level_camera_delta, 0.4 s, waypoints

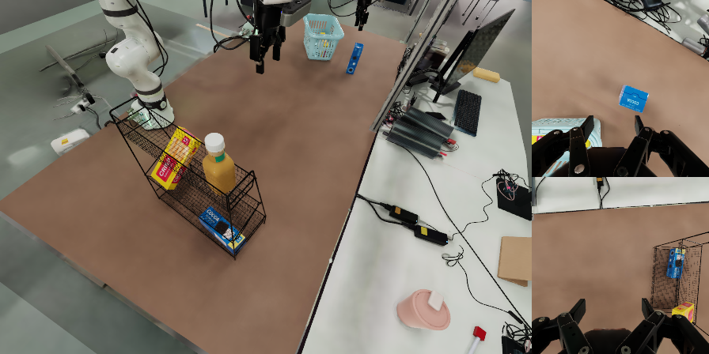R 36 390 687, 8 100 -6, -53 -1 -85, 89. L 602 606 1570, 13 99 -2, 5 -3 -100, 70. Camera 865, 6 81 58, 100 -7 0

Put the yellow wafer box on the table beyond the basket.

L419494573488435499499
